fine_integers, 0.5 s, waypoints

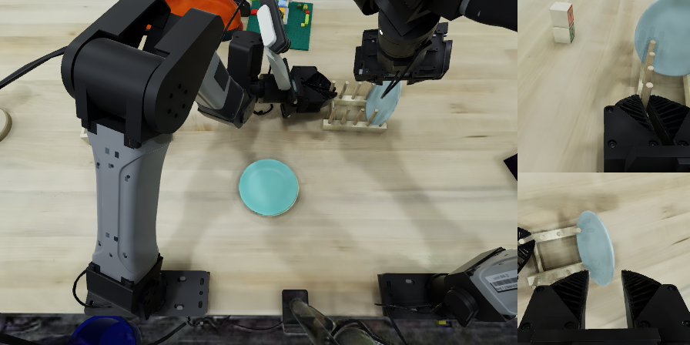R 344 -166 149, 36 -38 -86, -22 -92 31, 37. L 398 -87 41, 16 -96 -21, -99 -17 3, 7. Camera 22 57 530, 36 1 -93, 1 -100 -1
34401,-16640,14868,27139,-2228,5662,3681,39777,-8704,4138,15117,-12496,11889,672

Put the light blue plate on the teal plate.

34411,-17588,12102,27063,-2065,5158,3702,40046,-8456,4157,15232,-12407,11909,0
